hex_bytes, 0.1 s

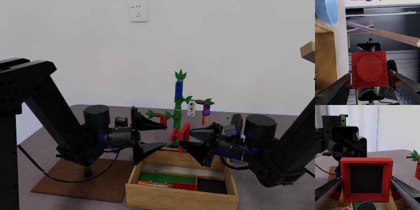R 79 304 510, -91 0 41, 41 0 91, 62. L 14 303 521, 99 0 10, 0 -100 1, 51. Camera 478, 0 38 93, 100 0 0

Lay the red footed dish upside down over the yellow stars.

8008008008008008006A98077FE8108008008006AB
